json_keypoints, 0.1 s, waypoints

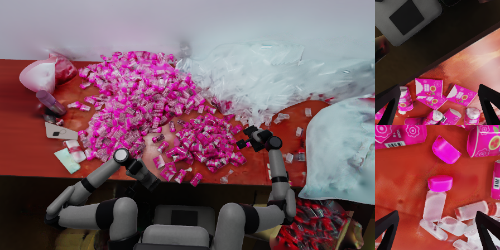R 502 -377 81, 13 -4 -99, 88 47 10, 89. L 252 174 130, -2 -2 -100, 57 82 -3, 89. Camera 68 -37 1138, 44 2 -90, 4 -100 -1
{"right": {"points": [486.5, -372.2, 199.6, 453.9, -402.4, 75.4, 549.9, -351.3, 85.9]}, "left": {"points": [254.9, 176.0, 249.5, 283.1, 218.4, 127.9, 221.3, 128.7, 131.1]}}

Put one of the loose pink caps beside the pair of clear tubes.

{"right": {"points": [499.8, -349.1, 182.6, 462.6, -392.3, 63.7, 557.8, -338.7, 64.6]}}
